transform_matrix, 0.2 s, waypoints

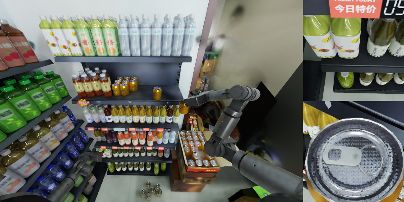R 625 -221 69, 69 41 -59, 51 -86 0, 59. L 628 541 -545, 73 1 -68, 1 -100 0, 96. Base. Camera 55 0 450, 83 1 -56, 0 -100 -1
right matrix: 0.509 0.509 0.694 0.625 0.300 -0.861 0.411 -0.221 0.806 -0.001 -0.591 0.069; gripper: 0.059
left matrix: 0.681 0.012 0.732 0.628 0.010 -1.000 0.007 0.541 0.732 0.003 -0.681 -0.545; gripper: 0.096
base: 0.000 0.000 0.000

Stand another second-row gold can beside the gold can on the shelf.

right matrix: 0.511 0.496 0.702 0.628 0.294 -0.868 0.400 -0.202 0.808 0.002 -0.589 0.110; gripper: 0.017
left matrix: 0.680 0.011 0.733 0.628 0.009 -1.000 0.007 0.541 0.733 0.002 -0.681 -0.545
